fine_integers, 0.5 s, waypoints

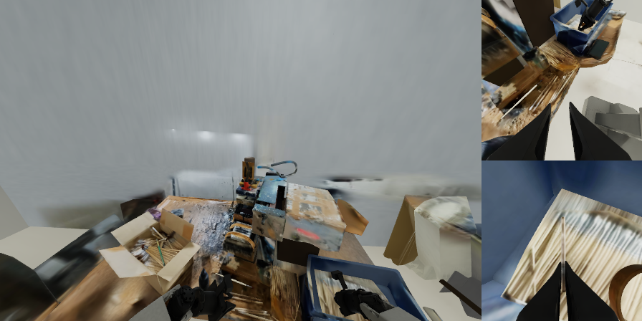R 524 -397 51, 49 10 -87, 18 -98 -1, 5. L 454 95 195, 30 -71 -64, -93 -37 -1, 30. Base. Camera 145 58 885, 94 0 -33, 0 -100 0
52445,-39732,5146,-29666,-2675,-7899,550,45402,9475,19515,20552,-13988,9791,2963,0,0,0

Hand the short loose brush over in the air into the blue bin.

52476,-39937,4438,-29694,-2676,-7820,0,45411,9480,19522,20553,-13989,9796,2976,0,0,-2
